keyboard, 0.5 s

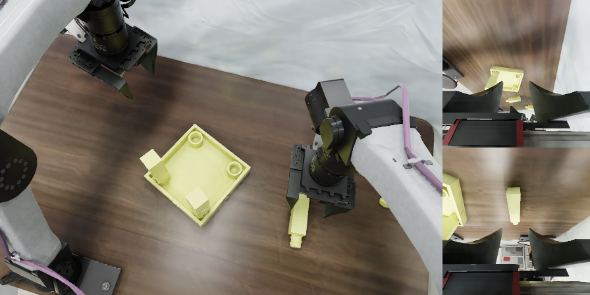R 165 594 119, -2 100 -7, 98 1 -22, 62. L -158 506 334, -12 99 6, 51 1 86, 62. Camera 683, 0 93 37, 100 0 0

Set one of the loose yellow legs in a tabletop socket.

R> a1 f27 k10 q1 j2 L> x1
